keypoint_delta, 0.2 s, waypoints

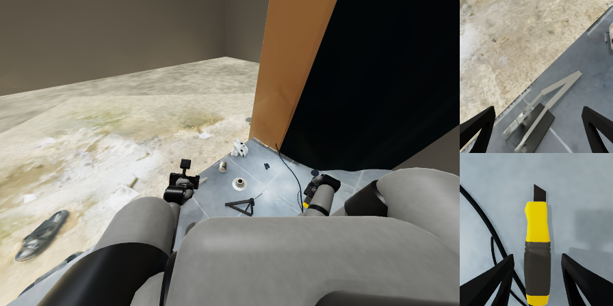R 469 699 343, 23 94 26, 75 0 -66, 49. L -228 575 383, -14 66 73, 98 20 1, 89. Base. Camera 747, 0 71 70, 100 0 0

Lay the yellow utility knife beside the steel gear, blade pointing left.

R494516495505497505504498504 L500500500500500501500500500 B500499500
